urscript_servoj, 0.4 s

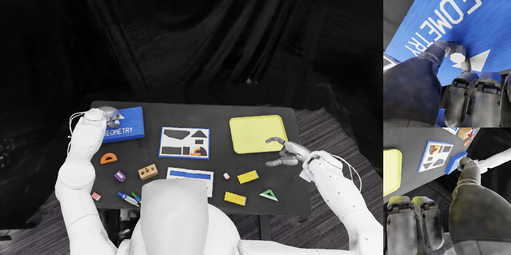R joints 21 -97 49 95 -57 15 20, 388 -369 214, -3 72 -69, -95 20 25, 96, tips -59 -45 200, -61 -157 197, -22 -77 99, -3 -78 93, 16 -85 82. L joints 86 -33 -32 31 -79 8 14, 631 367 63, 0 0 -100, 99 16 0, 20, tips -46 78 195, -47 106 195, -28 75 100, -8 77 94, 9 86 86. Camera 78 -28 1154, 43 -1 -90, -1 -100 0
servoj([0.3651, -1.6856, 0.8466, 1.6650, -1.0007, 0.2650, 0.3481]) # right
rq_move(0) # right
set_thumb([-0.059, -0.045, 0.200]) # right
set_index([-0.061, -0.157, 0.197]) # right
set_middle([-0.022, -0.077, 0.099]) # right
set_ring([-0.003, -0.078, 0.093]) # right
set_little([0.016, -0.085, 0.082]) # right
servoj([1.4933, -0.5719, -0.5595, 0.5437, -1.3856, 0.1368, 0.2450]) # left
rq_move(202) # left
set_thumb([-0.046, 0.078, 0.195]) # left
set_index([-0.047, 0.106, 0.195]) # left
set_middle([-0.028, 0.075, 0.100]) # left
set_ring([-0.008, 0.077, 0.094]) # left
set_little([0.009, 0.086, 0.086]) # left

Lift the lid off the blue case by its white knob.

servoj([1.4725, -0.5568, -0.5563, 0.5124, -1.3818, 0.1271, 0.2572]) # left
rq_move(224) # left
set_thumb([-0.046, 0.077, 0.196]) # left
